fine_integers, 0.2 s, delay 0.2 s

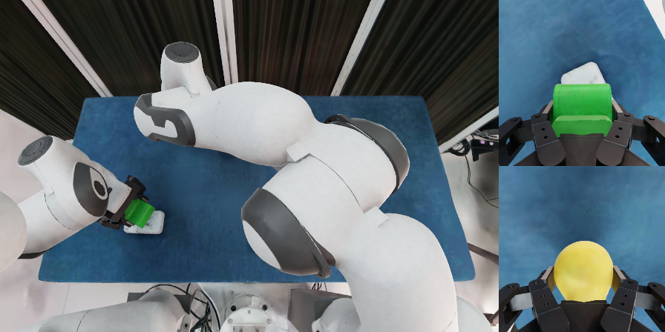R 530 248 70, -3 25 -97, -100 0 3, 63. L 268 327 74, -12 -21 -97, -91 41 2, 60. Camera 112 7 857, 36 2 -93, 4 -100 -1
52982,24757,6955,-21008,20979,2966,6269,26811,32677,7424,15870,-24498,1699,6045

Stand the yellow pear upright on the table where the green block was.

53768,26213,6242,-20835,20937,2591,2253,25441,32679,5614,14924,-25186,1856,2029
